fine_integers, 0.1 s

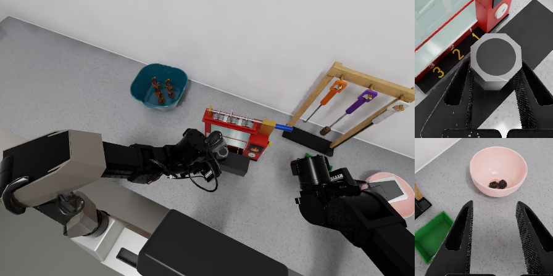R 356 -302 259, 59 -72 -37, -78 -63 -1, 39. L 332 53 165, 64 -48 -61, -60 -80 0, 32. Camera 128 4 727, 38 18 -91, 42 -91 0
35565,-30233,25922,20426,-9850,13896,3862,33170,5346,16501,24581,-8219,12165,3195

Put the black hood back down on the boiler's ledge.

35562,-30232,25941,20435,-9859,13880,3954,34754,5822,22116,24334,-8145,12525,0
